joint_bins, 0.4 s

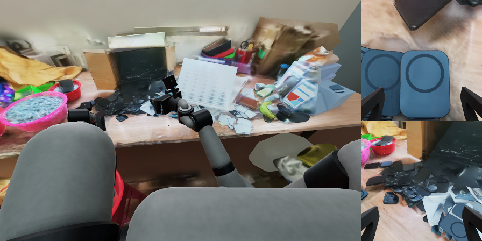R joints 9 -7 -35 -119 -14 38 -20, 558 158 213, 68 71 -17, 72 -69 -4, 84. L joints -3 20 30 -99 -2 67 -20, 529 507 41, 54 26 -80, 32 -94 -9, 77. Torso joints 567. Base. Camera 64 61 572, 70 0 -72, 0 -100 0

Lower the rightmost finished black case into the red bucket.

128 128 128 128 128 128 128 241 128 126 127 132 128 124 129 215 128 128 128 128
